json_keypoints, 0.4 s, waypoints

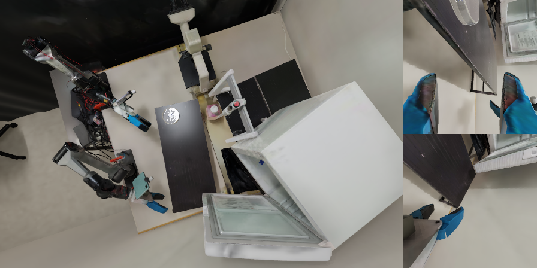R 196 -514 183, 62 -61 -50, 29 -41 86, 89. L 243 -90 178, 60 -74 -30, 3 -35 93, 89. Camera 495 -271 1111, 2 5 -100, 94 -33 0
{"right": {"points": [121.2, -441.5, 243.3, 179.8, -491.7, 136.5, 211.4, -536.5, 230.2]}, "left": {"points": [170.3, -1.3, 214.1, 244.6, -109.2, 229.2, 241.2, -70.6, 127.2]}}

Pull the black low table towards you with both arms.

{"right": {"points": [123.3, -430.9, 236.7, 183.3, -477.5, 129.3, 218.4, -520.4, 221.5]}, "left": {"points": [174.3, -9.7, 208.3, 253.2, -114.3, 220.7, 241.5, -79.4, 119.2]}}
